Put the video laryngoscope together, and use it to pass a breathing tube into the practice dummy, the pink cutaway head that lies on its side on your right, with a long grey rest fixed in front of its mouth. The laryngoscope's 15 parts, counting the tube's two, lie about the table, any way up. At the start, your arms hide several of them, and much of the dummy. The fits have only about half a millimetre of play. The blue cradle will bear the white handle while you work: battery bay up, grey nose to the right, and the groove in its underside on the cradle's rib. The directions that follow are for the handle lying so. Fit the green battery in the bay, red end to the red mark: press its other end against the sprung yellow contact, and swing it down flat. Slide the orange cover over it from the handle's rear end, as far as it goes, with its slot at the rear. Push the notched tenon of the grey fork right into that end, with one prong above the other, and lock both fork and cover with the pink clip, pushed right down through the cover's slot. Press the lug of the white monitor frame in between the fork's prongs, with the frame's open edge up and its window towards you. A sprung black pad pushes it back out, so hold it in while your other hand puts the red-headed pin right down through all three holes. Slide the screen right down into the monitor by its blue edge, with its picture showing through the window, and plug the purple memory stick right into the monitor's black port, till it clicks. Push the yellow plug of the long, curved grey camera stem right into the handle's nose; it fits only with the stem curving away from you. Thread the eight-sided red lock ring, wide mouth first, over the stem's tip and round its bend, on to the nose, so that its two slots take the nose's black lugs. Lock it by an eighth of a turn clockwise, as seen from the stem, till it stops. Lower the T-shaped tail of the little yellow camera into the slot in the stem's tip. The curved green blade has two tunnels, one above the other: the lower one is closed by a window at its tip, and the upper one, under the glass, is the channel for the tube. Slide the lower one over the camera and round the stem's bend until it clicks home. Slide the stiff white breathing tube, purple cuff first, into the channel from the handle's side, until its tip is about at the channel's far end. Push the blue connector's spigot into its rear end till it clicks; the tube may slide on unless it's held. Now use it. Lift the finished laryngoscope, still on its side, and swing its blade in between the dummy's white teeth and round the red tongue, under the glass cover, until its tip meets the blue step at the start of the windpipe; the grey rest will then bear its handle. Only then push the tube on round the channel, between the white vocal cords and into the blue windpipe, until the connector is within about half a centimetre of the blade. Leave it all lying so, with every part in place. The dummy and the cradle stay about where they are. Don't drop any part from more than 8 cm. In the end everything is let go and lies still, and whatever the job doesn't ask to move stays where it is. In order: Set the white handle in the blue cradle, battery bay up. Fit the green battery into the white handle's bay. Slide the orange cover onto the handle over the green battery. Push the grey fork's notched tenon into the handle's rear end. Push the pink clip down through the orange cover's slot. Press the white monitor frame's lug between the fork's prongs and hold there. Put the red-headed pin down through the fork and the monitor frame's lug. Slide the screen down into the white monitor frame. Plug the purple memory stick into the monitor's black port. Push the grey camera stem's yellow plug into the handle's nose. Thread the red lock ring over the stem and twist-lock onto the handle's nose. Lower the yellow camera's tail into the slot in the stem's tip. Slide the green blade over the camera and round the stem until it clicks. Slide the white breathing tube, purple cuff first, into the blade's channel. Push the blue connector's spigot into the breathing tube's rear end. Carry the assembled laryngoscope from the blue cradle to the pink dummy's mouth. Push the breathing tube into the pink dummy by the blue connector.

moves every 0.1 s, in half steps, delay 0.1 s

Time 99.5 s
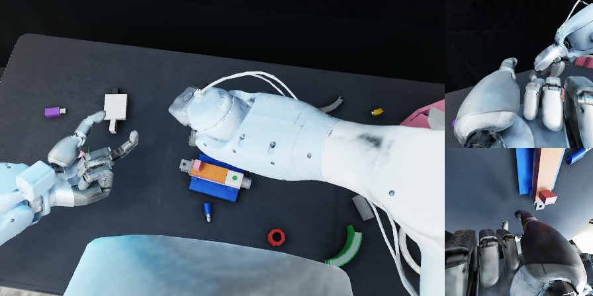C571 R485679325503600500534499406029e560588269 L453646313566467568561576478063e376596221

L456490532562530544513
L460492533562532544506
L465496534559534545500
L468498533558534546500
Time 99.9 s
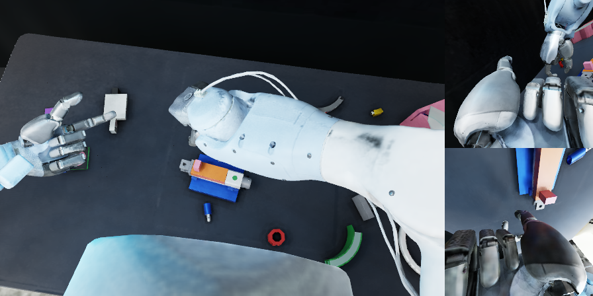C571 R485679325503600500534499406029e560588269 L444644320589470533529595508081e377597225

L470502533555536549500
L470506533555536549500
L476510532553536550500
L479514532549536552500e519494544
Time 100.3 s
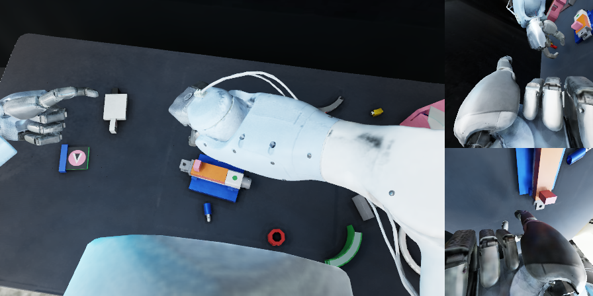C571 R485679325503600500534499406029e560588269 L437645327600499500501590544081e381599232

L483516532549536555500e520490543
L486518532548536556500
L488524529544536558500
L491528528543536560500
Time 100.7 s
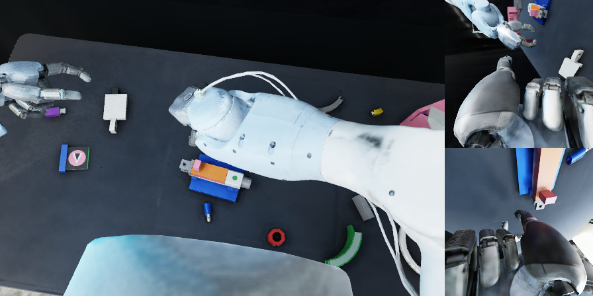C571 R485679325503600500534499406030e560588269 L434650333588544481484564575081e384598240

L497534530541536561500
L501540528541534561500
L512554527540532563500
L519566524536530565500
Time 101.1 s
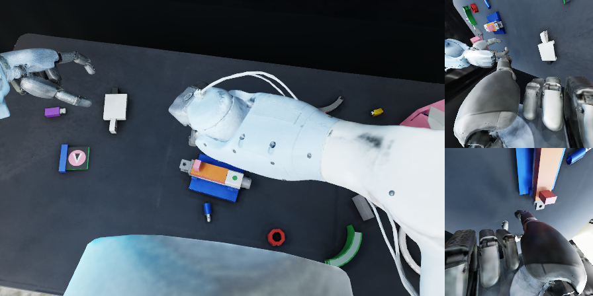C571 R485679325503600500534499406030e560588269 L433659339551584483484529594081e388597245

L530572520530524560500
L535574516526518555500
L530560510519514542500
L524544508514510528500
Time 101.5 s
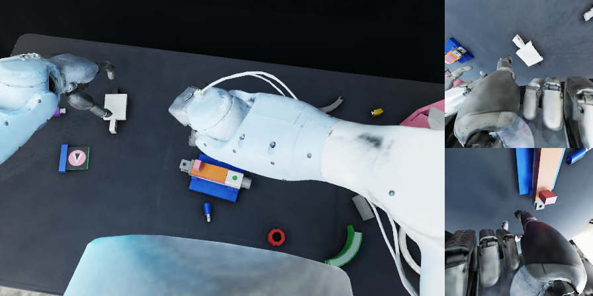C571 R485679325503600500534499406030e560588269 L439674343509600498493502600081e393599251

L511522506508504513500
L506506499
hold
hold
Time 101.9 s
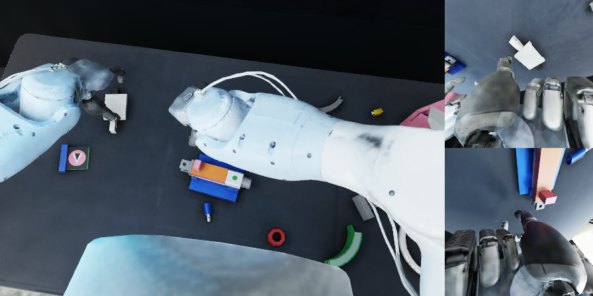C571 R485679325503600500534499406030e560588269 L441678343500600503497497600081e396601253

L497510500
L499522502
L501538498
L503546500
L501538498
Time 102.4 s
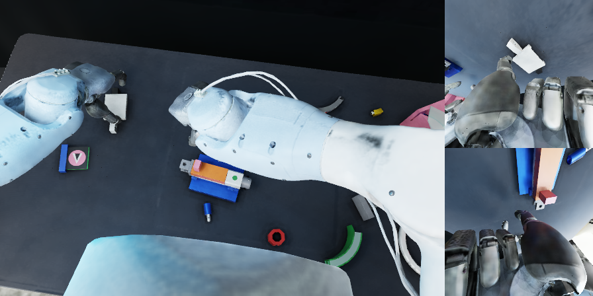C571 R485679325503600500534499406030e560588269 L441682344500600503496497600081e397603253

L503526500
L500514500498502499483
L501504498498502499483
L500500500500500500493
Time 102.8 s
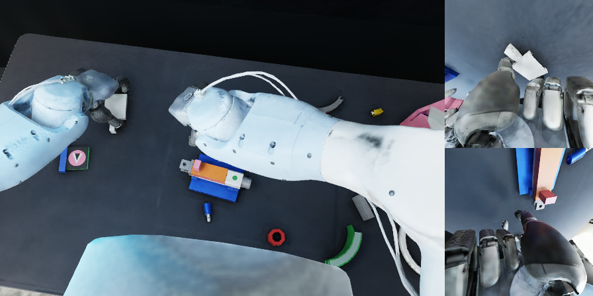C571 R485679325503600500534499406030e560588269 L441688343500600502497498600069e400605254

hold
hold
hold
hold
L500500500500500500460
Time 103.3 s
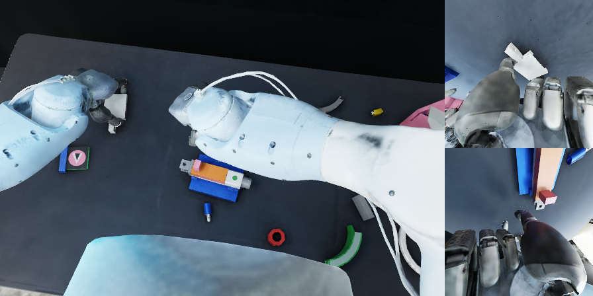C571 R485679325503600500534499406030e560588269 L441688343500600502497498600065e400605254

L500500500500500500460
L500500500500500500460
L500500500500500500460
L500500500500500500460
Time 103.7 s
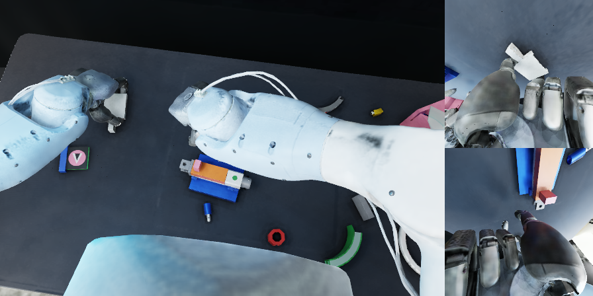C571 R485679325503600500534499406030e560588269 L441688343500600502497498600061e399605254

L500490500
L500478500
L499470502
L499466502
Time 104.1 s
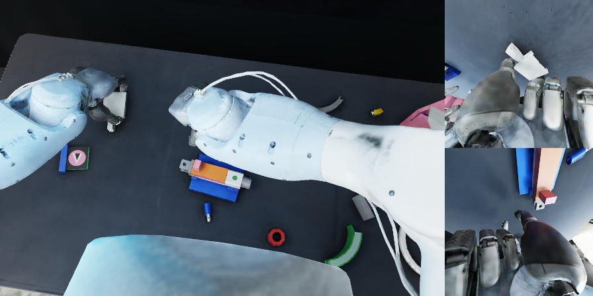C571 R485679325503600500534499406030e560588269 L441686343500600502497498600061e398604254

L500472500
L500480500
L498490499
L499496502
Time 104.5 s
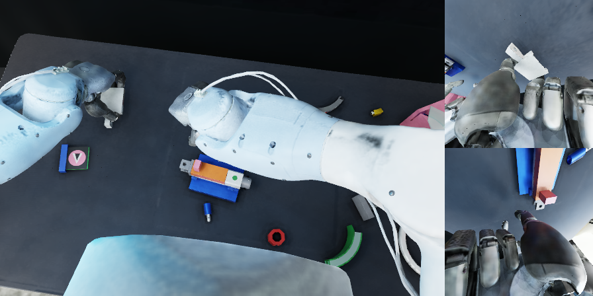C571 R485679325503600500534499406030e560588269 L441681343500600502497498600061e397602253

hold
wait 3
R516486495486512509500
R533472490471524516500
R552456487455538523500 L512490487496500485490
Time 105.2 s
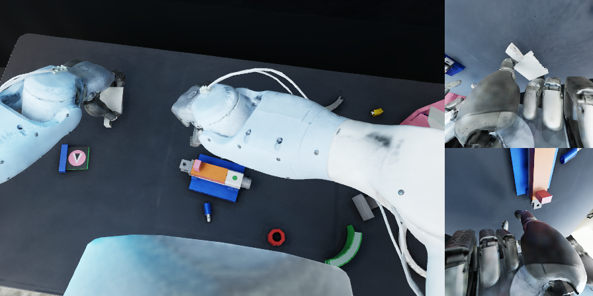C571 R486678324500600495531495405030e562588269 L441680343500600502497498600061e397602253

R560444480444546531500 L525480476493500470490
R551448486442550531507 L538468463490500450490
R535458486442550531507 L551458453485500436490
R520466483440550533514 L549458449485498434490
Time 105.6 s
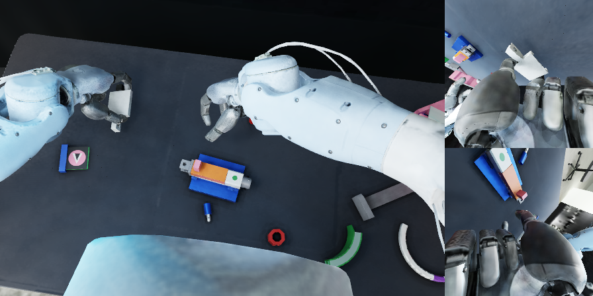C571 R497666320468585459501457410033e577588265 L449675338529596496498505600061e392602249

R514470485440552533511 L550458450487498435490
R505474486442550531516 L550460450485500434490
R502476487442550531512e521504488 L551458449485500434490
R494480488440550533517e517500490 L551460449487500435490
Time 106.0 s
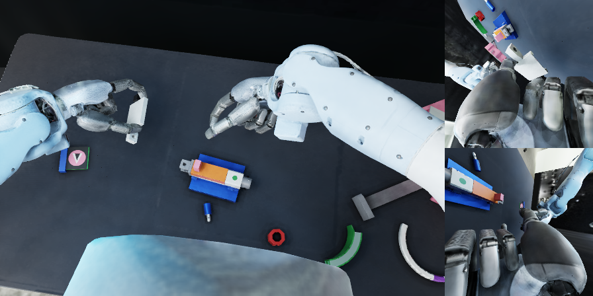C571 R499661317436556447487424436050e583592262 L458666328568573487502515599061e388604243

R490482490442550531512 L553460450485500434490
R476490489440550530508 L548464453486500439490
R464496491440550530500 L543468460489500449490
R454504491447544527500e496514499 L533478470490498463490
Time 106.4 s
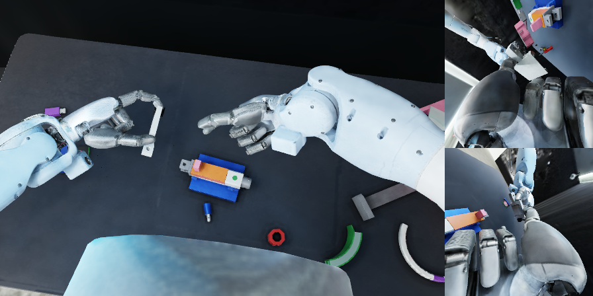C571 R495657314407510465495401487066e587596259 L470656317595527482512523597061e388610238

R450508493454538525500e485508506 L524486478493500472490
R458506496467528518500 L511492488498500486490
R471508496476520512500 L502498497
R486502499490510507500
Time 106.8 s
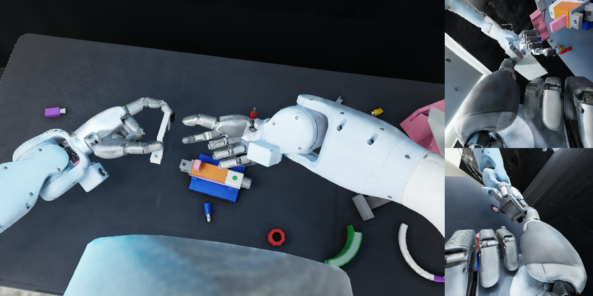C571 R486658312401487490511402516067e586599259 L474653313598510481516524596061e389613237

R496500499e495494504
Re496490505
hold
hold
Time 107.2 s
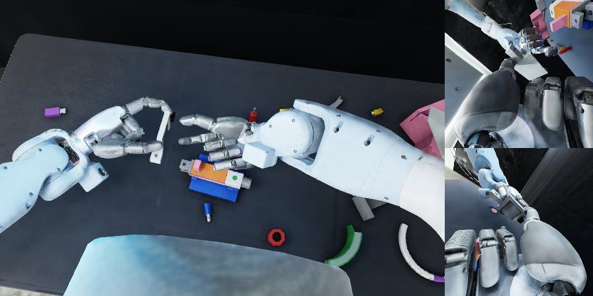C571 R485658312401485493514403519067e585600259 L474653313598510481516524596061e389613237

hold
R477496498
R455490496
R455490496
R464494498e475484516
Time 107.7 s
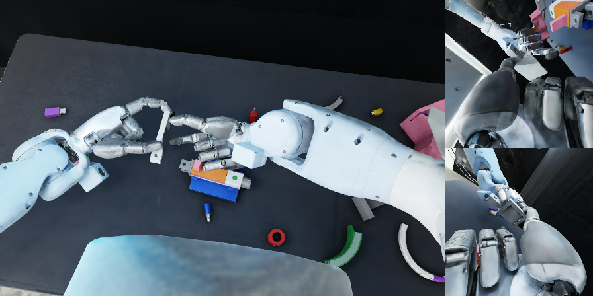C571 R479657312401484493514403519067e582599261 L474653313598510481516524596061e389613237

R481498498500500500486e483484512
R494498498500500500486
R500500500500500500493
hold
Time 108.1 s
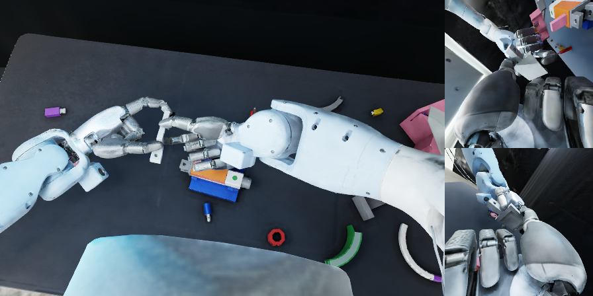C571 R475656311402484493514403519054e580598263 L474653313598510481516524596061e389613237

hold
hold
R500500500500500500460
R500500500500500500460
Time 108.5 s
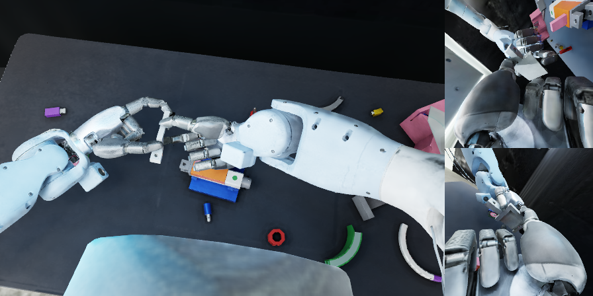C571 R475656312401484493514403519052e580598263 L474653313598510481516524596061e389613237

R501502498500500500460
R501500498500500500460
R500500500500500500460
hold
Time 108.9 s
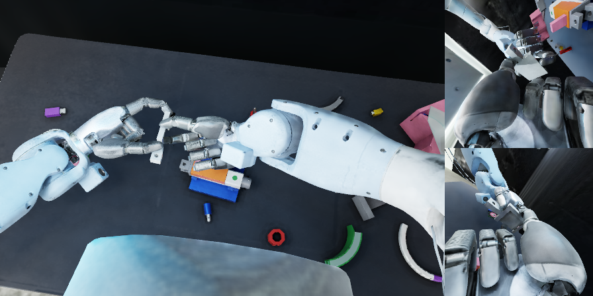C571 R475656312402484493514403519050e580598262 L474653313598510481516524596061e389613237

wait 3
L500500500500500500517
L500500500500500500517
L500500500500500500515
hold
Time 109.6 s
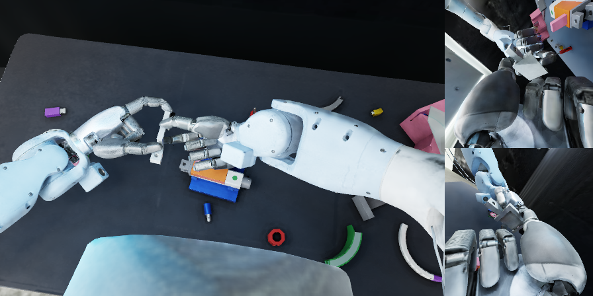C571 R475656312402484493514403519050e580598262 L474653313598510481516524596072e389613237

hold
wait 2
L492500501
L480498503
L474498505
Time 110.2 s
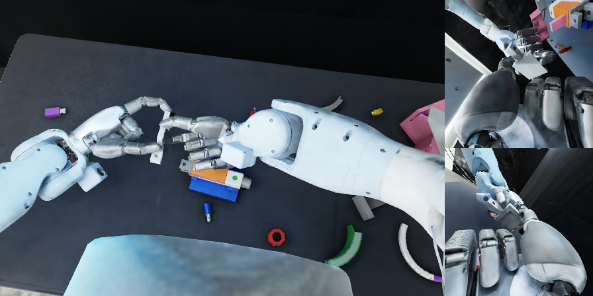C571 R475656312402484493514403519050e580598262 L472653314598510481516524596072e389613237

L470496507
L476496505
L482498504e498508489
L492498501e500510490
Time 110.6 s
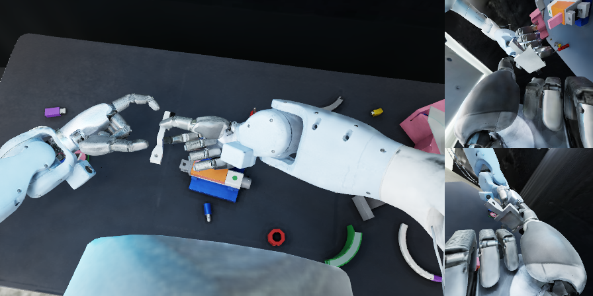C571 R475656312402484493514403519050e580598262 L467652315598510482516524596072e388612236

L500504497
hold
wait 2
R514500498512488491490
R528502496526478482490
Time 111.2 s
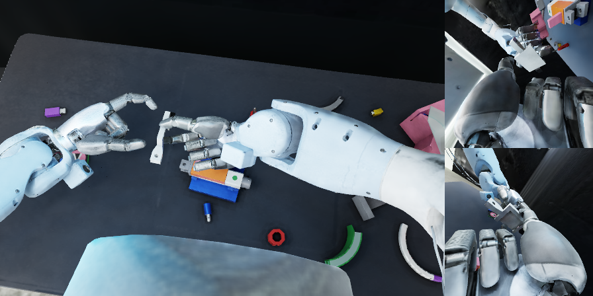C571 R476656311401486491513402517050e580597263 L466652315598510482516524596072e388613235

R545498497542466474490
R558498493551458469490
R562496494554456465490e497418508
R562498494554454465490e492414504 Le503514490
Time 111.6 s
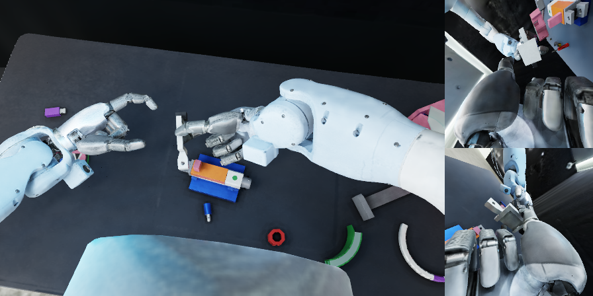C571 R486657310407513465491401486050e581587263 L466652315598510482516524596072e388613235

R559496495554452465490 Le504516488
R560498493552454467490
R560498493552454467490
R560498493554456465490
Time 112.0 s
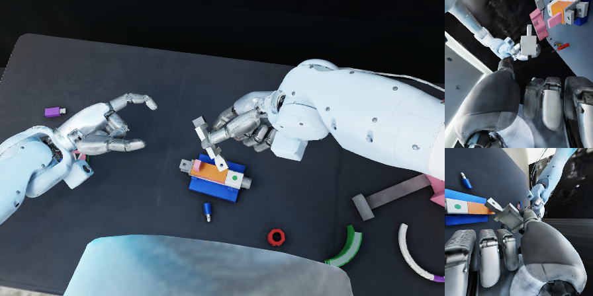C571 R500657309432553449480420443050e581571262 L466652315598510482515524596072e389615233

R559498495554456465490 L525502494485502506500
R559498495554454465490 L550504490472504511500
R560498493552454467490 L580502483458506516500e507502510
R560496493554456468490 L601504479446508522500
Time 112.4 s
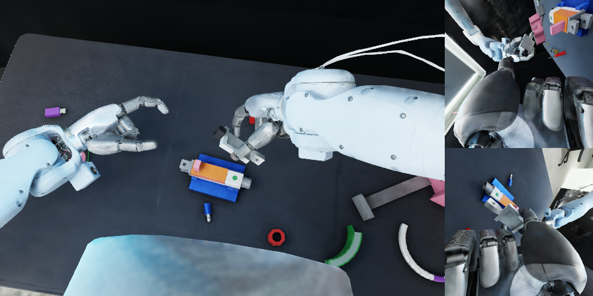C571 R511657308463583458487451414050e582561259 L471653314597512479515535592072e388615234

R560498493554456468490 L608504476443510522478
R560498493554454465490 L609504475443510522478
R560498493554454465490e484450478 L612502474443510522477
R559498492554454465490 L612502477443508522489
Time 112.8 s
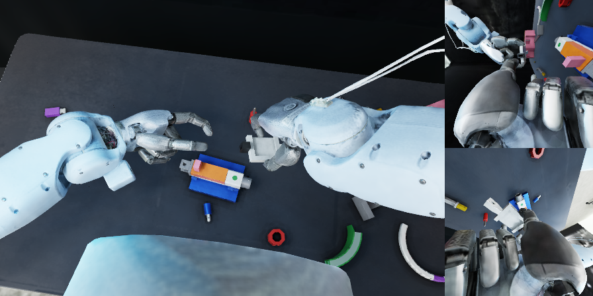C571 R526657306500600494516494401050e583549253 L497655309592517465510576564047e396616243

R553500493548460469490 L600502480450508520500
R548500493540466473490 L589502482455508516500e561424596
R535500494530474480490 L562498491468504513500
R524500495521482486490 L543494500480502510500
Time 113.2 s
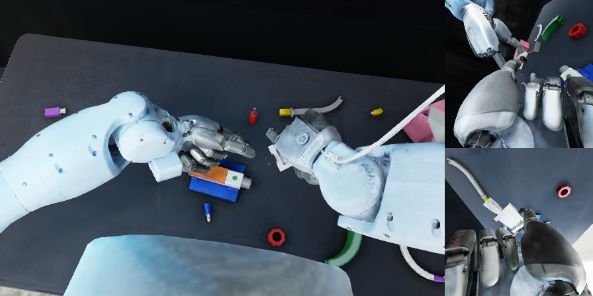C571 R537657305518594530545519413050e579543251 L517657304588514454501595531038e409610258

R511500498510492493490 L522500497489502504500
L507498500
hold
hold
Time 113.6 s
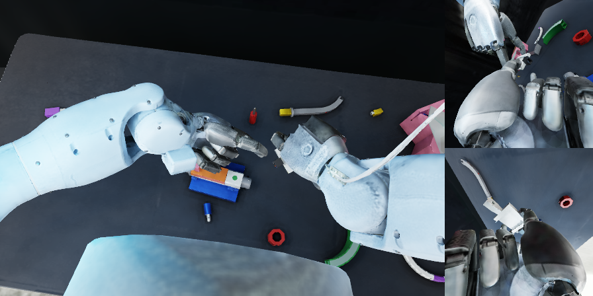C571 R539657305521590537550523417050e577542251 L521656304587514452498597525038e414604264

hold
L519504492
L540510480503500500500
L541508479
L533506482e521476518
L519502492501500498484e514472515
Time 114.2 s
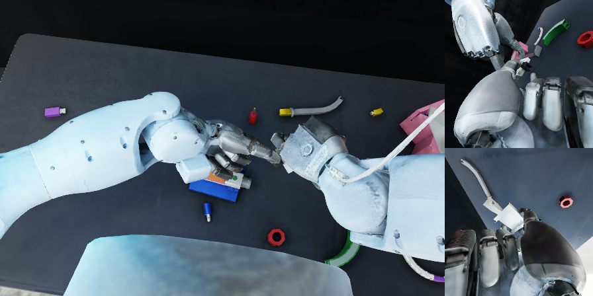C571 R539657305520590537550523417050e577542251 L527658301587514453498597526038e417605265

L504496501501500498484
L500500500500500500494
hold
hold
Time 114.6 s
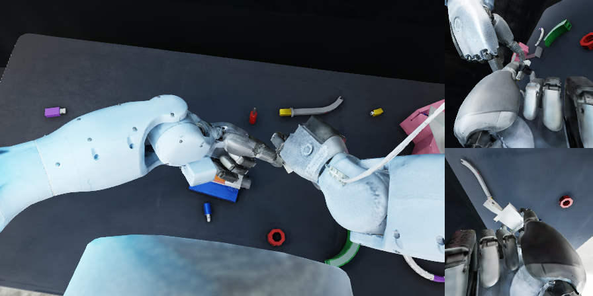C571 R539657305520590537550523417050e577542251 L529658300587514453499596526022e419602267

hold
hold
L500502500500500500478
L500500500500500500478
L498500499500500500484
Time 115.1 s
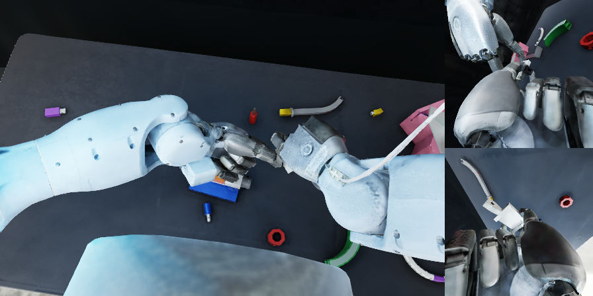C571 R539657305520590537550523417049e577542251 L529658300587514453499596526018e419602267

L498500499500500500484
L500500500500500500484
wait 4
R500500500500500500517
R500500500500500500517
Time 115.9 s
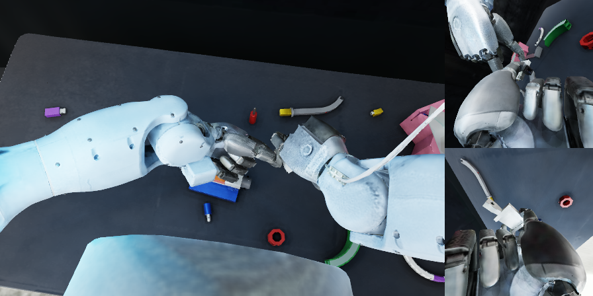C571 R539657305520590537550523417049e577542251 L529658300587514453499596526018e419602267

R500500500500500500515
hold
hold
hold
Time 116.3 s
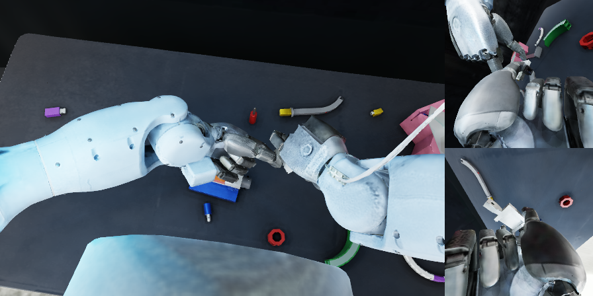C571 R539657305520590538550523417061e577541250 L529658300587514453499596526018e419602267

hold
R498490496
R496482492
R496476489
R494472488
R496478492e523492480
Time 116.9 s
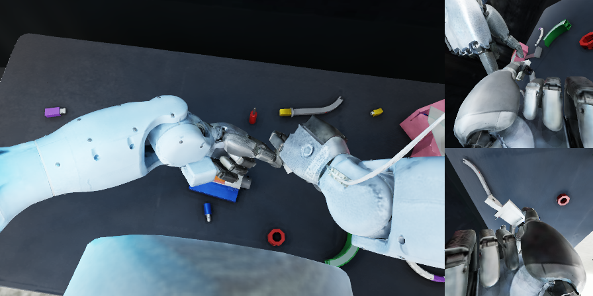C571 R538652303520590538551523417061e578539248 L529658300587514453499596526018e419602267

R496484495e525500484
R498492496
hold
hold
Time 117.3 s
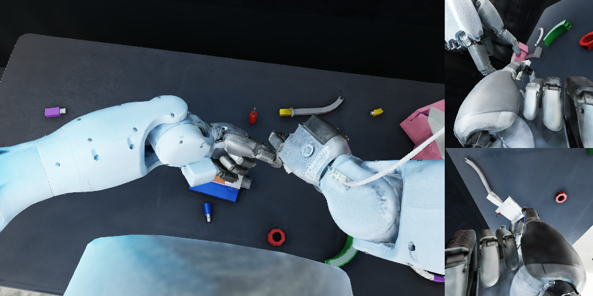C571 R537650302520590538551523417061e581538245 L529658300587514453499596526018e419602267

hold
R513484502490502513500
R526470505479504524500
R542462511471506538500 L475494506512508501490
R553462513464506548500 L452490511526516502490e477444508
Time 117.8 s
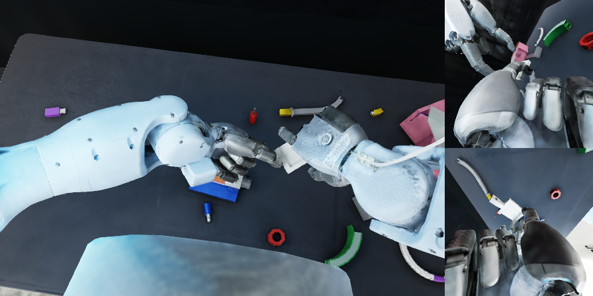C571 R541646302509596527546520414061e588538239 L528658300586515452499596528018e418601267

R558472513460508550500 L422482521542524504490e462426501
R556484512460508550500e571564476 L402474527552530504490
R550500510463508545500e557572491 L394476528555530504490
R546510509468508539500 L395478526554532505490
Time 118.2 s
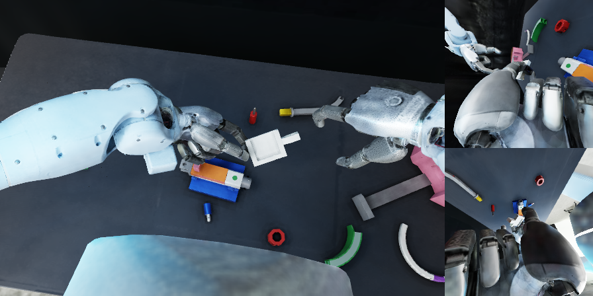C571 R553641305474597498537508407061e603547232 L511654304575534444505582557018e409590265

R534514505477506528500 L395476526554532505490
R523514502483504520500 L395476526555532504490
R512508501492500511500e517534498 L395476526555532504490
R503504500e517526490 L395476526554532505490
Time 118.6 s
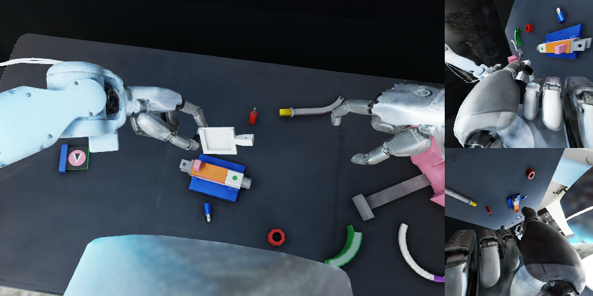C571 R559644306456589485533500405061e608557233 L489649309559560447520553582018e398583258

L396476525554530505490
L396476525555530504490
L406478522549528505490
Re510514490 L417480520542524504490
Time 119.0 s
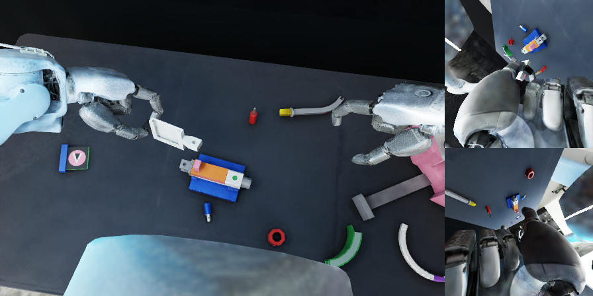C571 R559644306455588484533500406061e610560232 L467645313546581463540519590018e389578250

Re514518488 L439486514532520501490
L457490510522514501490
L479494504512506501490
L493498502
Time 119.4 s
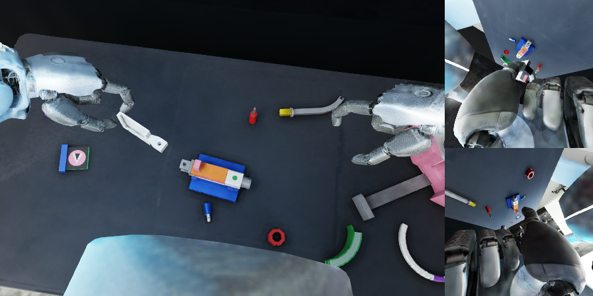C571 R559644306455588484533500406061e611562231 L456642316540588475551501586018e385577245

hold
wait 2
Re515522486
Re526546475
Re527556470
